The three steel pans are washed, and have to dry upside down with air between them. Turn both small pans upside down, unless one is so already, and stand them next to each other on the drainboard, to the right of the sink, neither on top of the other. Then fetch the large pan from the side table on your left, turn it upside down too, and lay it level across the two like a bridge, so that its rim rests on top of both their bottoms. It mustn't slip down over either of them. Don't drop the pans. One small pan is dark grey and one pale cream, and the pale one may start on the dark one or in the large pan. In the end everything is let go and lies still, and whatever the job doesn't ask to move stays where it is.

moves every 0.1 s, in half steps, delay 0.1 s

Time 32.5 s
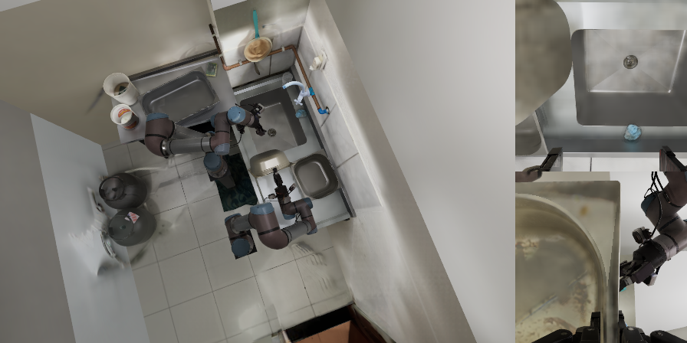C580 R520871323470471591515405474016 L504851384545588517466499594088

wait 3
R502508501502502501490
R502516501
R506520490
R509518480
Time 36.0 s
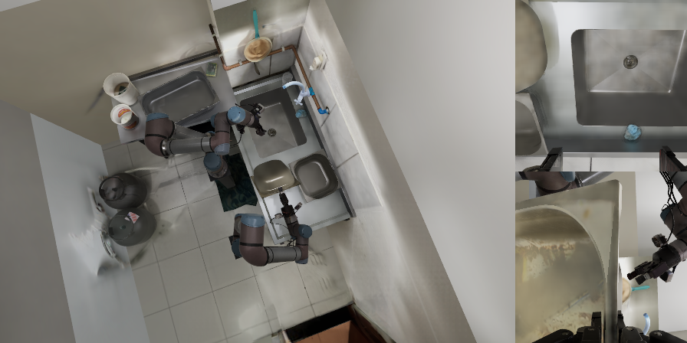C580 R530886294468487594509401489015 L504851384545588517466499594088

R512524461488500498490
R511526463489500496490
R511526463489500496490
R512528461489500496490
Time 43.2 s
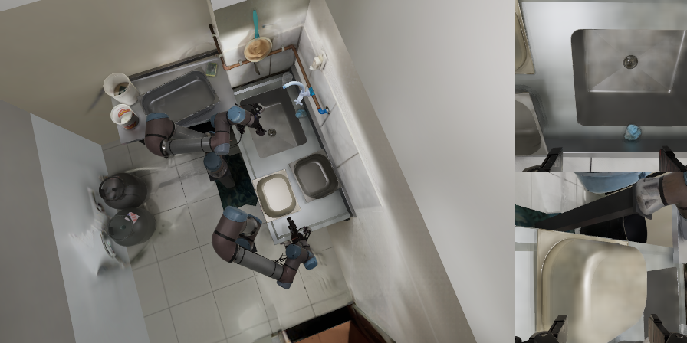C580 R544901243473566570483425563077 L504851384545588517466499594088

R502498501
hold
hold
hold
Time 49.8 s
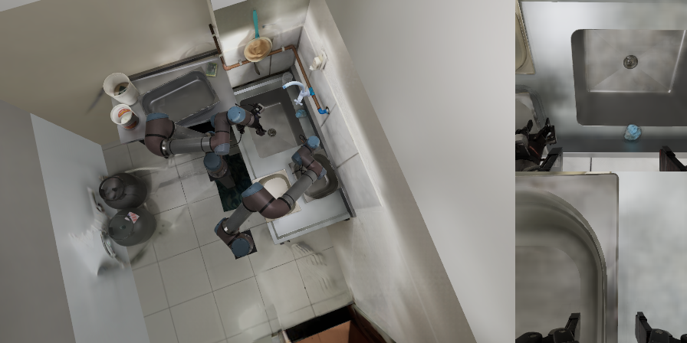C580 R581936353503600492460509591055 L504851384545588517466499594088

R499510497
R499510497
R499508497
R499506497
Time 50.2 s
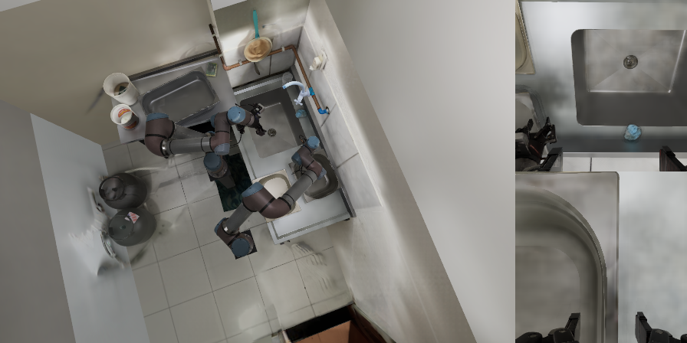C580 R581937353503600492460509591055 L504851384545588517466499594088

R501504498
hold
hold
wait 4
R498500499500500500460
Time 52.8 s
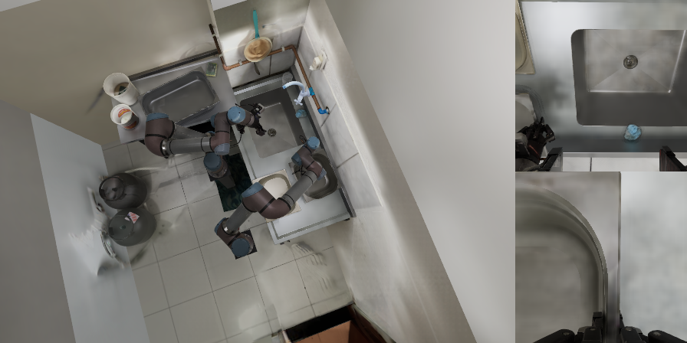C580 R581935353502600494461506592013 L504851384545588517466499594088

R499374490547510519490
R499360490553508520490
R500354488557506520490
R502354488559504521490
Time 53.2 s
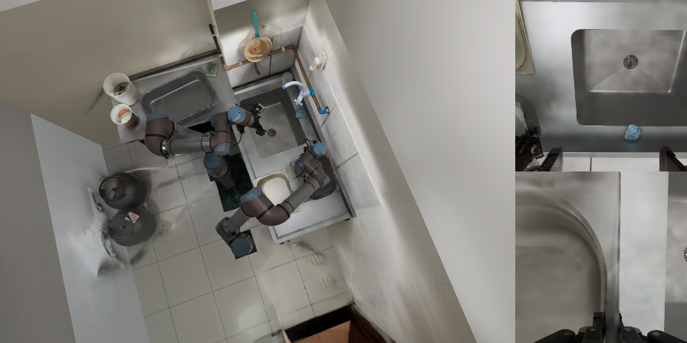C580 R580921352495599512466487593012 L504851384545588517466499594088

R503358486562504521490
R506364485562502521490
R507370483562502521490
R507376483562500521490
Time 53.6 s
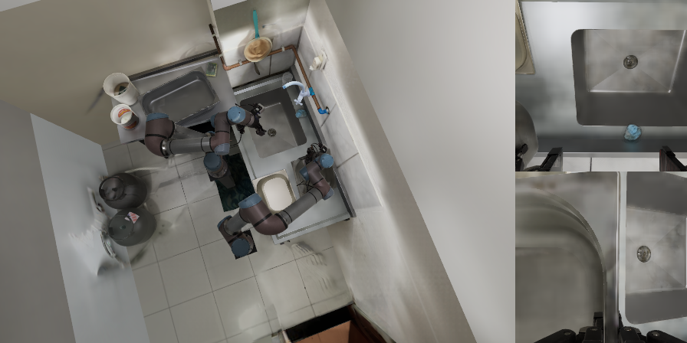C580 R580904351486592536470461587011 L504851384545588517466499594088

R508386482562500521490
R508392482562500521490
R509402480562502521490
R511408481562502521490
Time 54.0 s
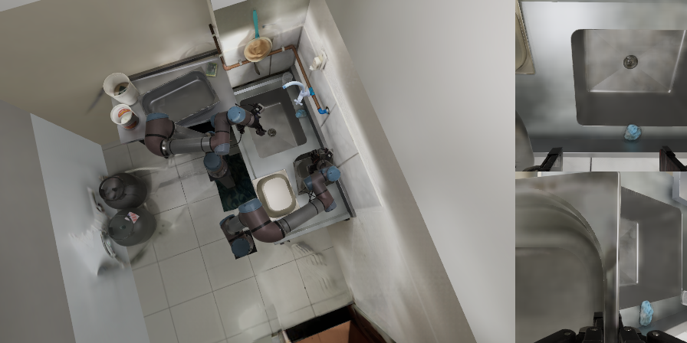C580 R581889349478576561475435572011 L504851384545588517466499594088

R511418481562500521490
R509426480560498520490
R508436482560496520490
R507442483559492521490
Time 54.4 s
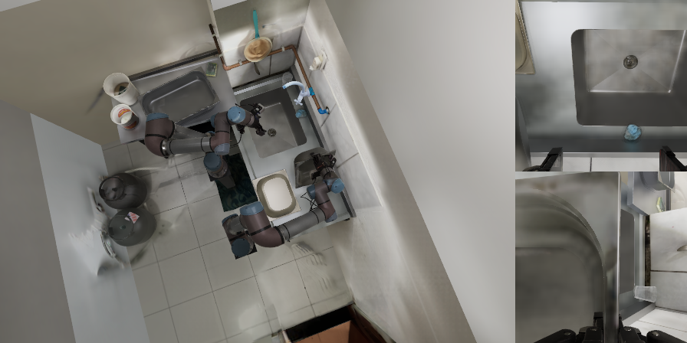C580 R582880347471556577482417553011 L504851384545588517466499594088

R506450485559490521490
R505456487558486523490
R507468492558488523490
R507470495560488524490
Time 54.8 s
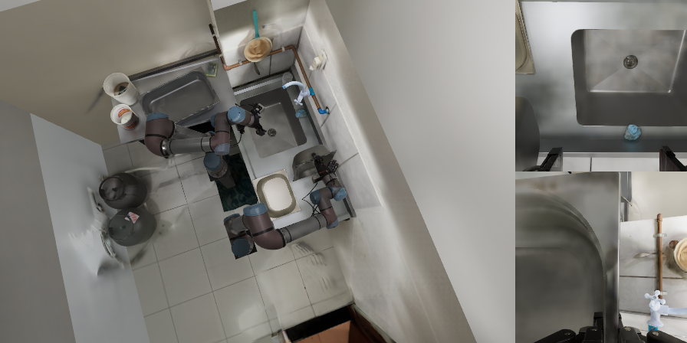C580 R581874345462533586488406531011 L504851384545588517466499594088

R507480499552494522490
R509486500545500518490
R509494500539502517490
R509494500535506515490
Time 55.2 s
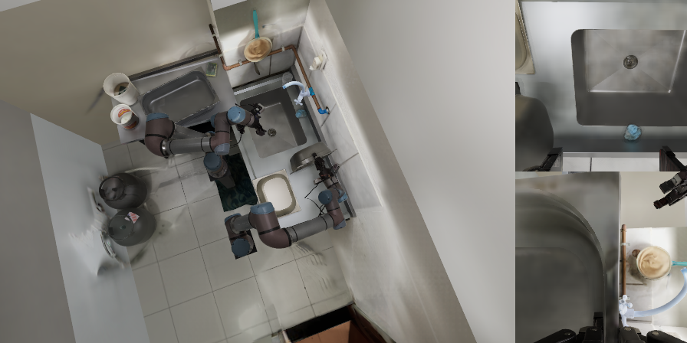C580 R582872345457514589494401513011 L504851384545588517466499594088

R509498500532508513490
R506500501528510511490
R506502501525510512490
R507502499524512511490
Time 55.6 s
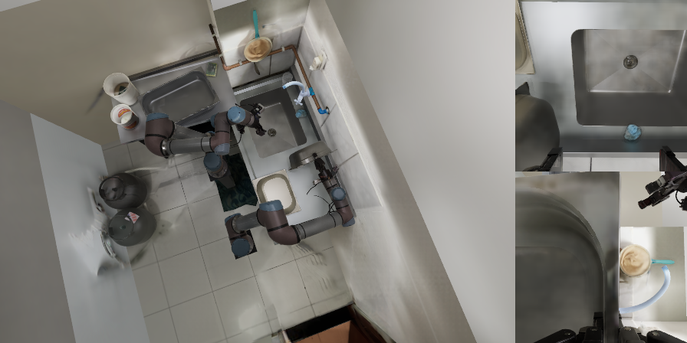C580 R582872345458502591499400502011 L504851384545588517466499594088

R509502500524512511490
R509502500520512509490
R511502501518512508490
R513502501517512507490
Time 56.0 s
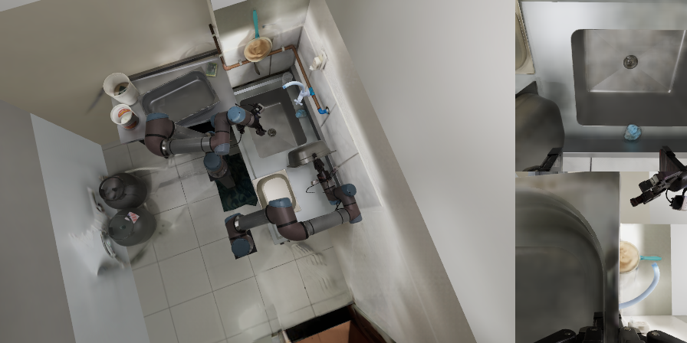C580 R582873345461493592503400493011 L504851384545588517466499594088

R513502501515510506490
R512504502515510506490
R511506501513510505490
R507506499510508506490
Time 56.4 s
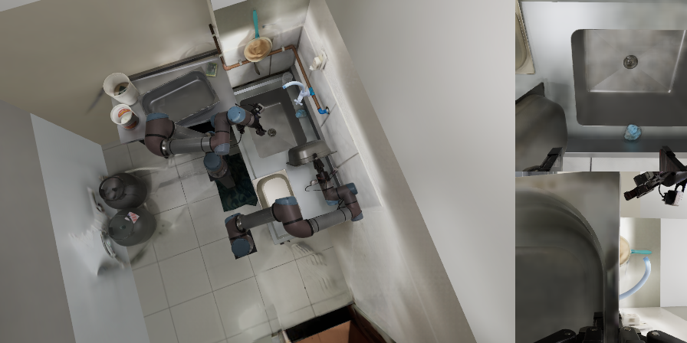C580 R583873346466486593504401487011 L504851384545588517466499594088

R504504500507506504490
R503504499505504503490
hold
hold
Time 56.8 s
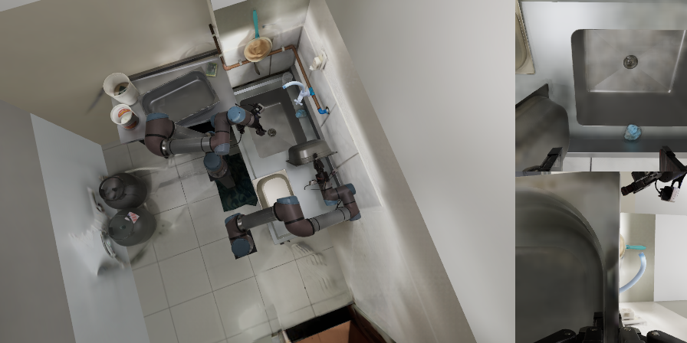C580 R583873346468484593505401484011 L504851384545588517466499594088

hold
hold
hold
hold
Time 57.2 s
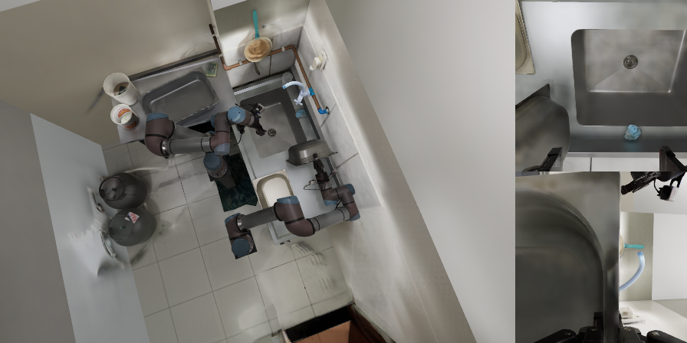C580 R583873346468482593506402483011 L504851384545588517466499594088

hold
hold
R502508501503498502490
R503516502507498504490
R507518492507498504490
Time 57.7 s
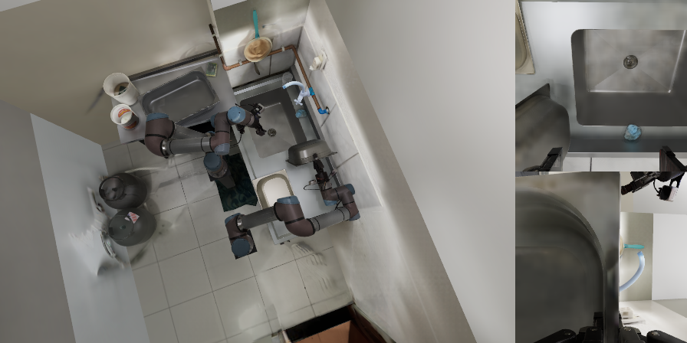C580 R583874345468482593506402483011 L504851384545588517466499594088

R509518480507498504490
R512516470
R512510470
R512510466
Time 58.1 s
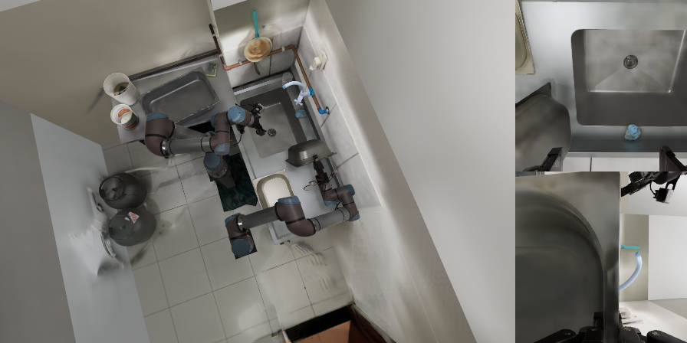C580 R584876343468479592508402480011 L504851384545588517466499594088

R513508464
R513508459
R513508464
R514508462
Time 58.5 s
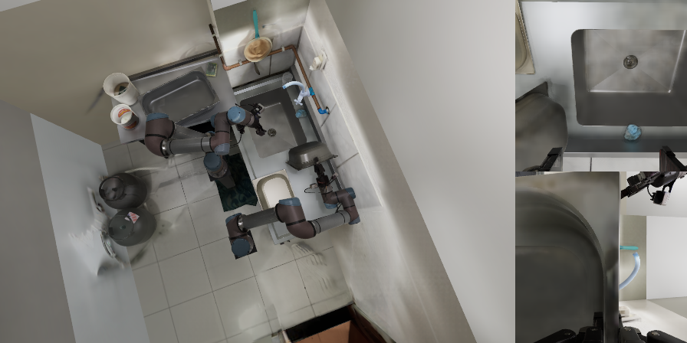C580 R586877340468478592508402480011 L504851384545588517466499594088

R515510460498502499490
R514512458
R513510464
R513512464497500498490
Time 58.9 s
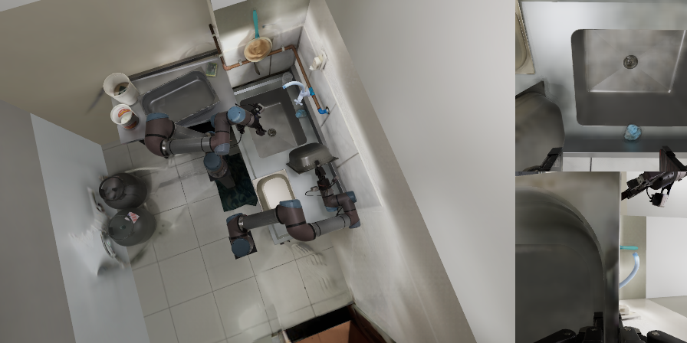C580 R587879335468479592508402480011 L504851384545588517466499594088

R514512462495500497490
R513514459493500496490
R513512464493500496490
R513514464493502496490
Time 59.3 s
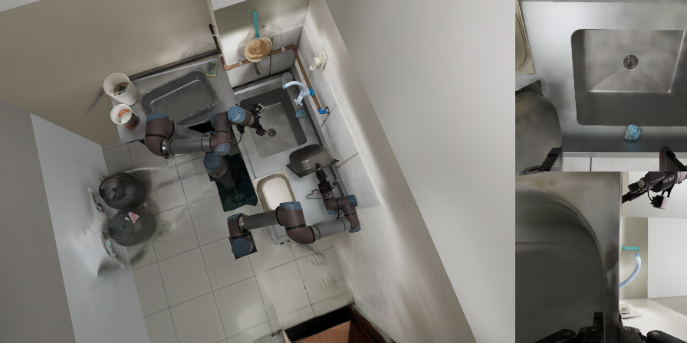C580 R589881331467480592508402482011 L504851384545588517466499594088

R513516464493502496490
R515518460493502496490
R514516467493502496490
R515516465492500498490
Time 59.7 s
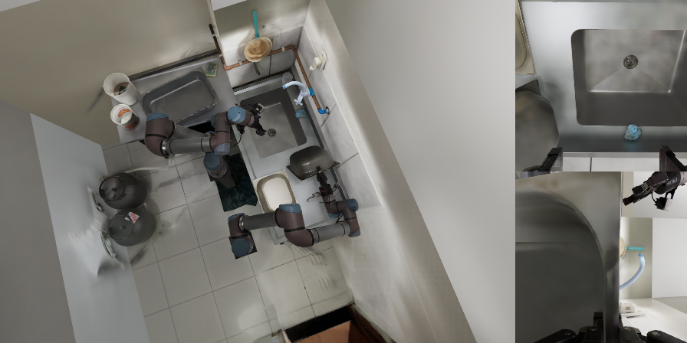C580 R590883326467483593506401484011 L504851384545588517466499594088

R513518464492500498490
R514520462492500498490
R515522460490502497490
R514520462493502496487
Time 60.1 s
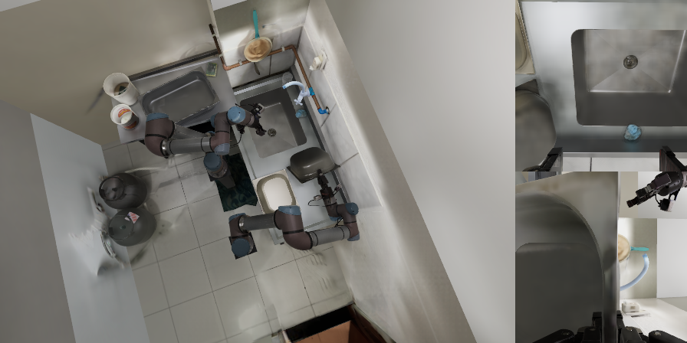C580 R592885322467486593506401487014 L504851384545588517466499594088

R516522463491502495486
R517522461491502495485
R515524460491502495484
R516524459490500497483
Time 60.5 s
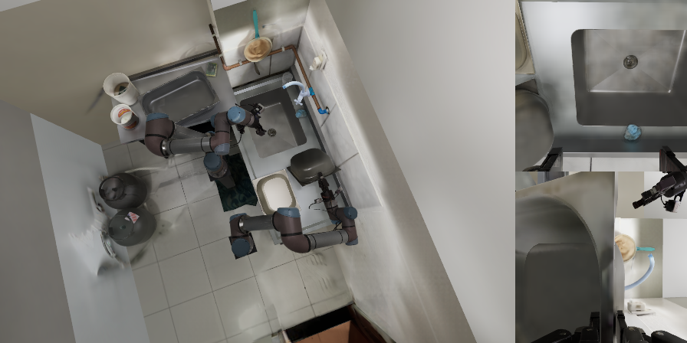C580 R593888318467490594504401491018 L504851384545588517466499594088

R516524459490500497482
R514522462490500497481
R514522462491502495480
R514524462491502495480
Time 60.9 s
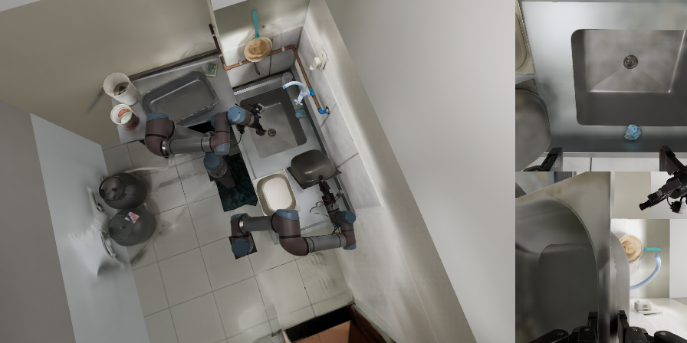C580 R595891312466495594503400495022 L504851384545588517466499594088

R514524462491502495478
R515526460491502495478
R515526460490500497477
R515526460490500497490
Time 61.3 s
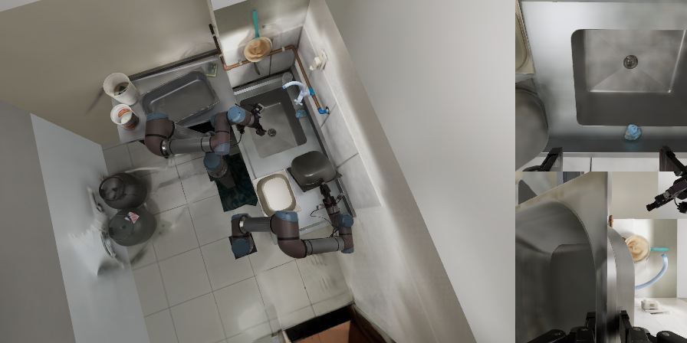C580 R597894308467499594501400499026 L504851384545588517466499594088

R514526462490500497475
R514526462493500496474
R514528462493502496473
R514528462493502496490
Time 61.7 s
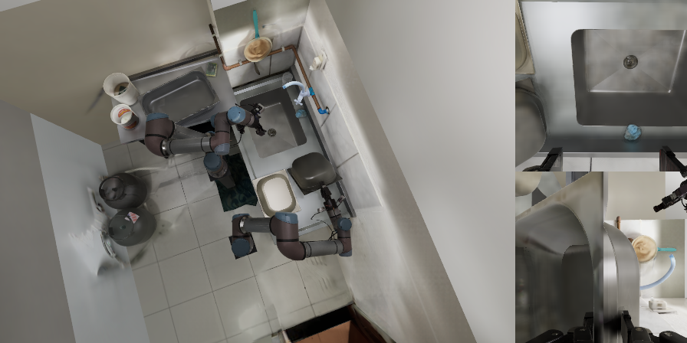C580 R598897304466502594500400502029 L504851384545588517466499594088

R514528462493502496490
R514528462493502496490
R514528462495500497490
R513528464495500497490
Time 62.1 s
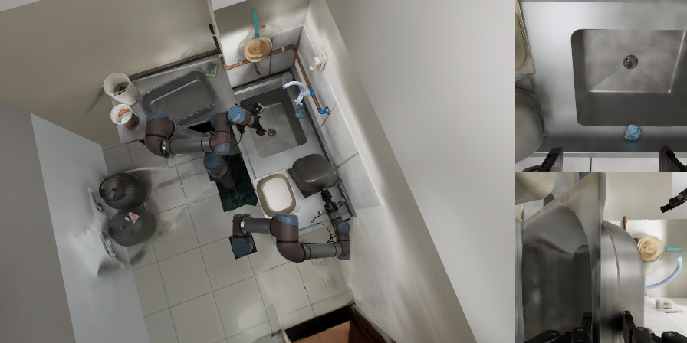C580 R599901300467505594499400505031 L504851384545588517466499594088

R513528464495500497490
R513532464495500497490
R513534464494500499490
R513536464494502499490
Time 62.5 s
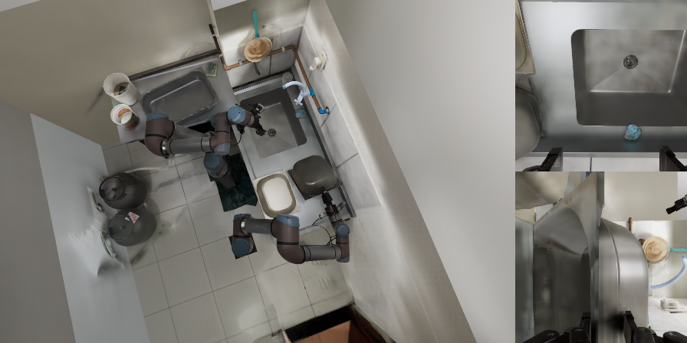C580 R601904295467508594498400508034 L504851384545588517466499594088

R513536464494502499490
R513536464494502499490
R513536464495502497490
R512534466495500497490
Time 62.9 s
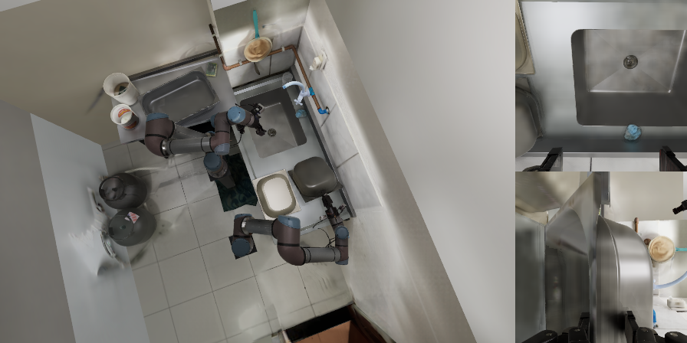C580 R603909291467511594497401511036 L504851384545588517466499594088

R511536467495500497490
R513536468495500497490
R512538470495500497490
R512540470495500497490
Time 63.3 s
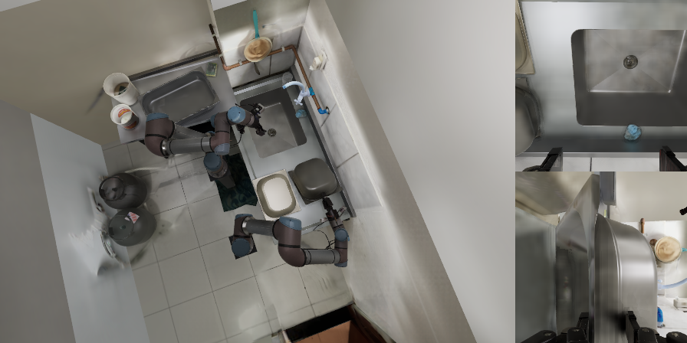C580 R604912287467513593496401513037 L504851384545588517466499594088

R512542470494500499490
R510542469494502499490
R508532477
R507534479
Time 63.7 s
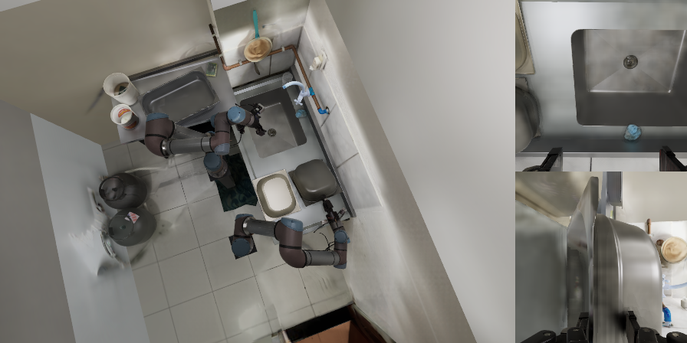C580 R605918283467516593495401516037 L504851384545588517466499594088

R508536482497500498490
R508540482497500498465
R506544481495500497468
R504538484497500498473
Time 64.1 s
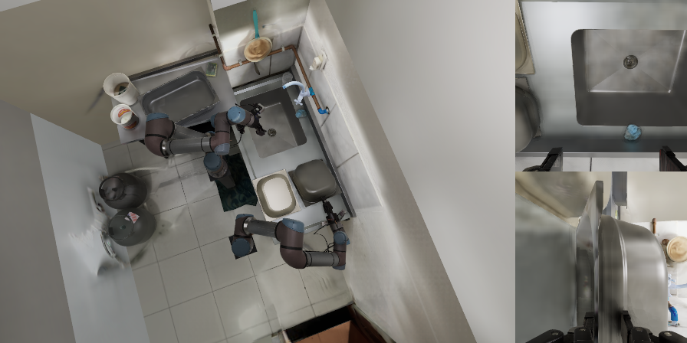C580 R606921282467518593495402517024 L504851384545588517466499594088

R504538484495500497481
R505540487494500499492
R506542485494502499495
R506546485492502498495
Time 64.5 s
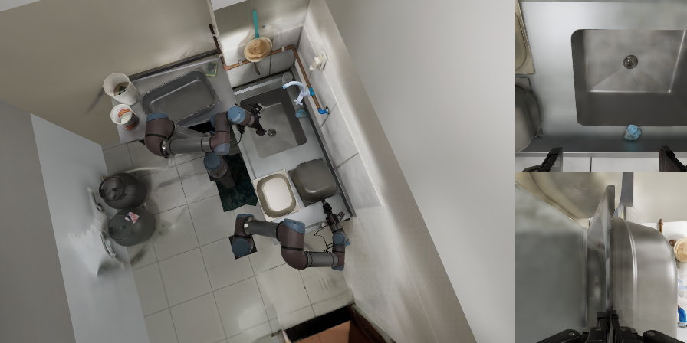C580 R606926280467521592494402520005 L504851384545588517466499594088

R506546485492502498495
R506544485492500498495
R506546485490500497496
R503546486490500497496
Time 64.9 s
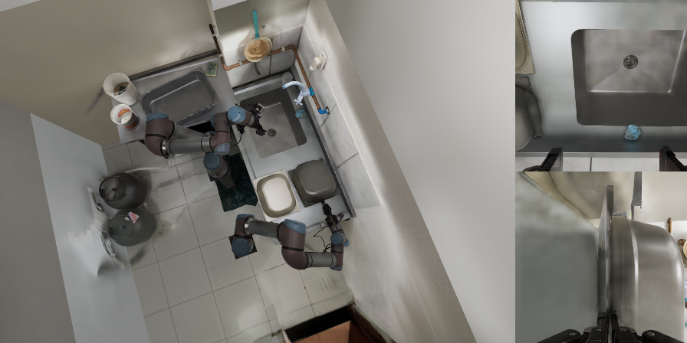C580 R607931278468524591493403523004 L504851384545588517466499594088

R503548486489500496497
R503548486487502495497
R505550487487502495497
R503538490489502496497
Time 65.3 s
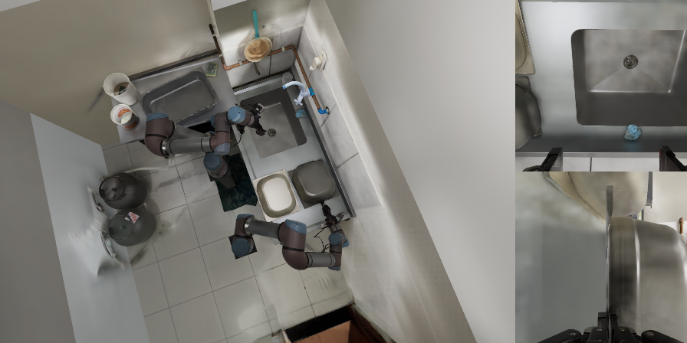C580 R607937276468529590491404528004 L504851384545588517466499594088

R503538490487500495497
R502540492483500493497
R503544490479500493497
R503538495481500494496
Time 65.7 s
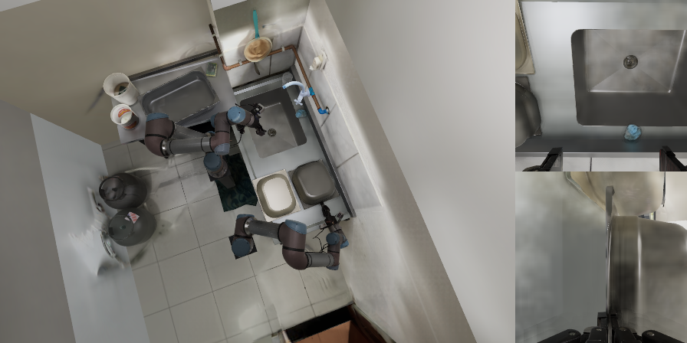C580 R608942275469535588489406534005 L504851384545588517466499594088

R503534495479500493514
R503532495477500492500
R502522492482500492511
R504512489485500494511
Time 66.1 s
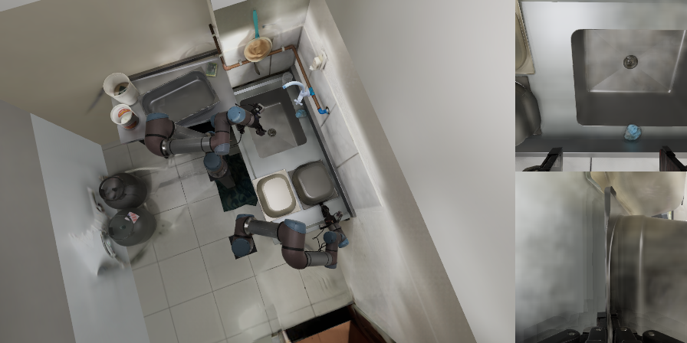C580 R608947274470545584486411543015 L504851384545588517466499594088

R507494483491500495507
R509478475495500497500
R511450467497500498514
R515426460499500497514
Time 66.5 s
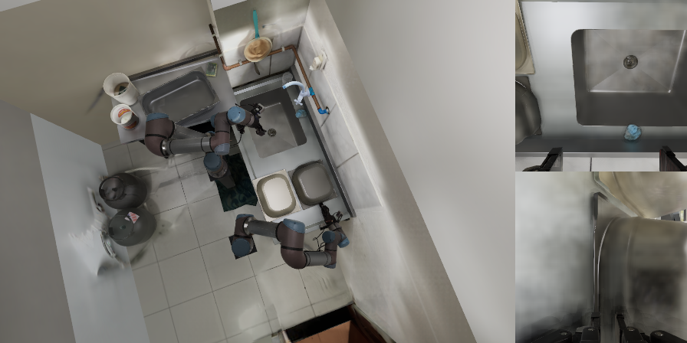C580 R609948272470549582485413546018 L504851384545588517466499594088

R516396459497500496524
R515372460497500496523
R513350468491500495530
R510334478485500494529
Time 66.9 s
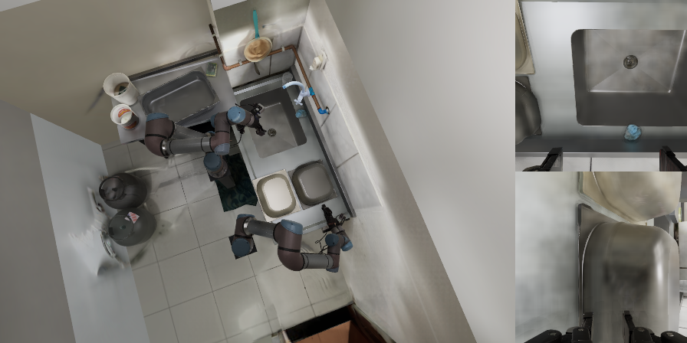C580 R611935267471551581484414548043 L504851384545588517466499594088

R504330489477500492527
R502328497474500490525
R498344503472500489520
R496358507474500490518
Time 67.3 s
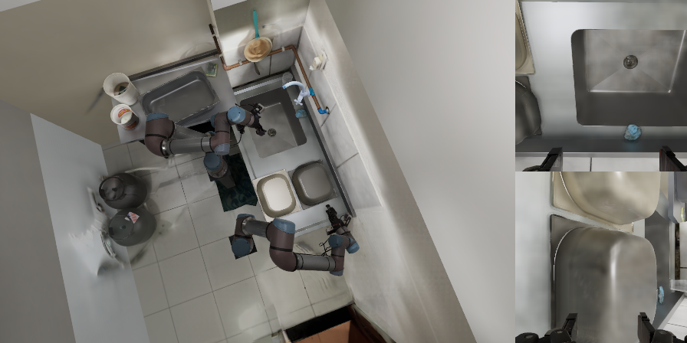C580 R612918265472558577482418555064 L504851384545588517466499594088

R496398507480500491509
R497432505487500495507
R497460505493500496500
R498478503
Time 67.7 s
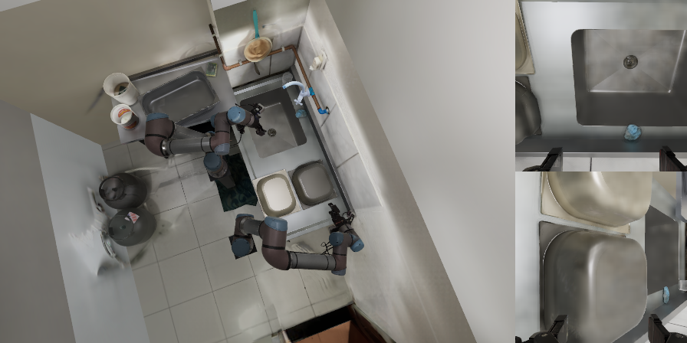C580 R611904266475566571479425562077 L504851384545588517466499594088

R498488503
R499492502
R499494502
hold
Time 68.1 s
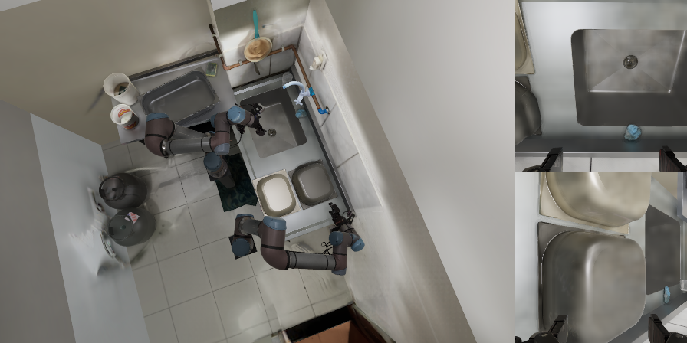C580 R611903266475566570479425563077 L504851384545588517466499594088

hold
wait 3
R507500483
R519492437496504495500
R534480365491506491500
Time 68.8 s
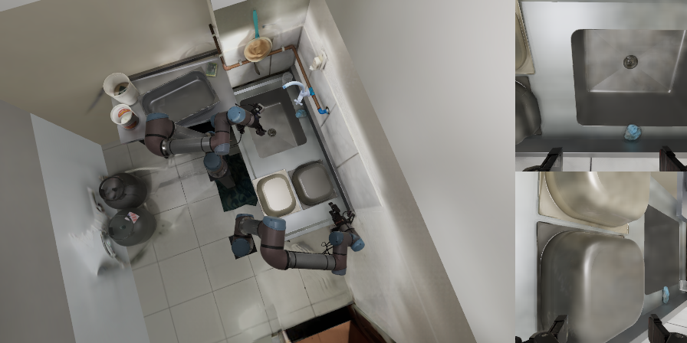C580 R611902266475566571478425563077 L504851384545588517466499594088

R545466278484510487500
R537466301486508488500
R531452234483510486500
R519464293485508490500
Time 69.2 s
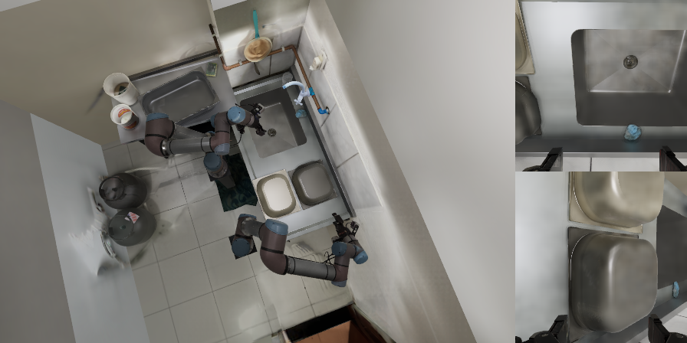C580 R616899246480570568477429567077 L504851384545588517466499594088

R504448221482510488500
R498458281485508490500
R472440205479510488500
R471452269484508491500
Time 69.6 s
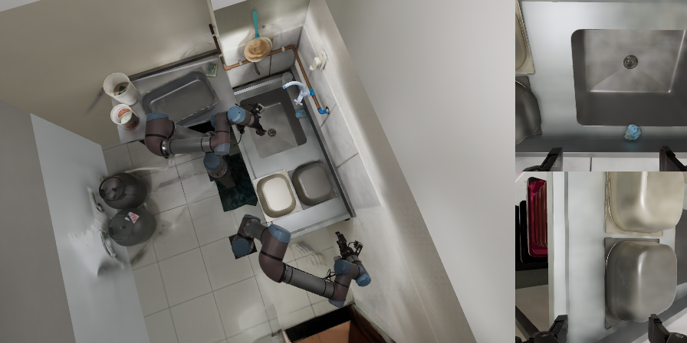C580 R618894217486576564476435572077 L504851384545588517466499594088

R434434195477510492500
R440448266482508495500
R396428202478510495500
R411444272483508497500
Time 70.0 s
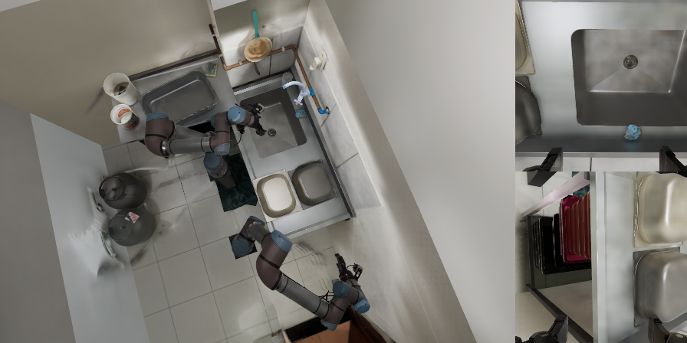C580 R612887185492581558476442578077 L504851384545588517466499594088

R364426221480510498500
R388442289484508500500
R340426253481508501500
R369442315486506501500
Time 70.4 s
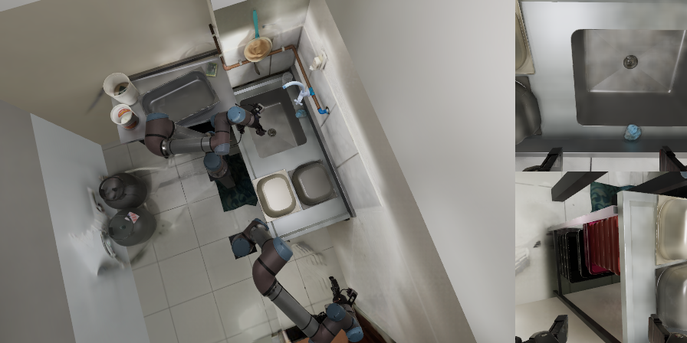C580 R598878152495586552479449583077 L504851384545588517466499594088

R326428291484506505500
R363444346488506505500
R330434332487506507500
R315430338487506507500
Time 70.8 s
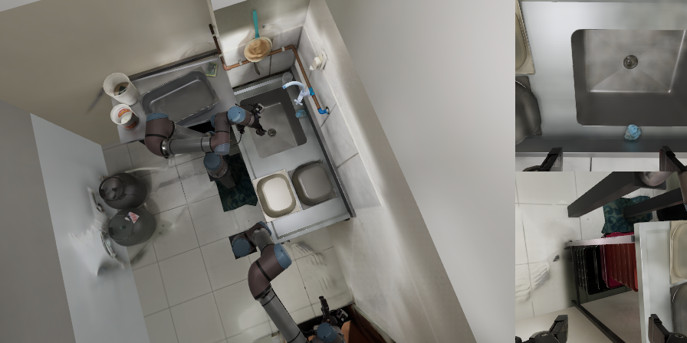C580 R582871132495588547481453586077 L504851384545588517466499594088

R348444374490506506500
R353446391493504505500
R384458420494504503500
R420472446
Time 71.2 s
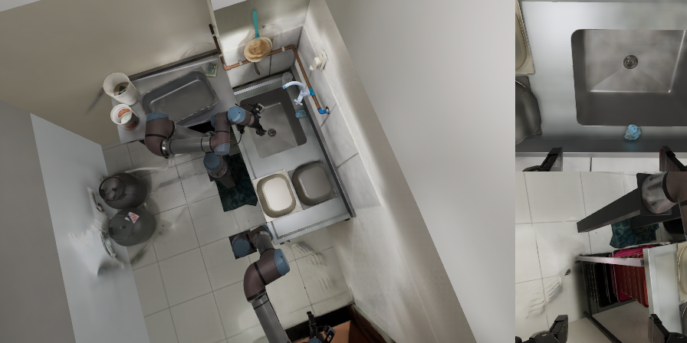C580 R563864115494590543484456589077 L504851384545588517466499594088

R448482466
R471490482
R484496491
R491498495
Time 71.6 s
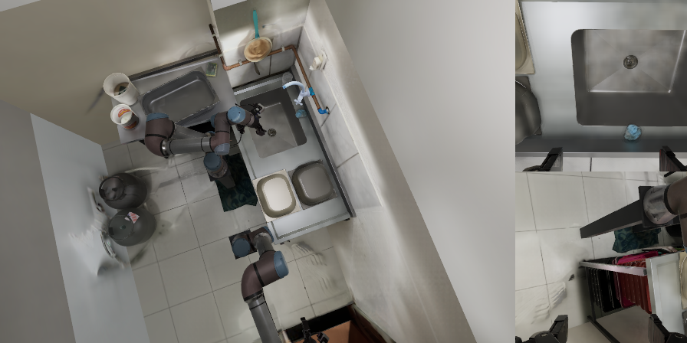C580 R555861110494591542485458589077 L504851384545588517466499594088

R495498497
hold
hold
hold
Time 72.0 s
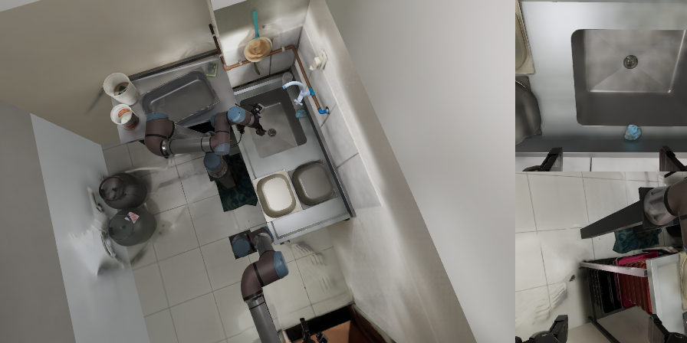C580 R554861110494591542485458589077 L504851384545588517466499594088

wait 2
L500500504
L496498516501498503500
L490494535504498505500
L482488561507496508500
L470484586508494514500
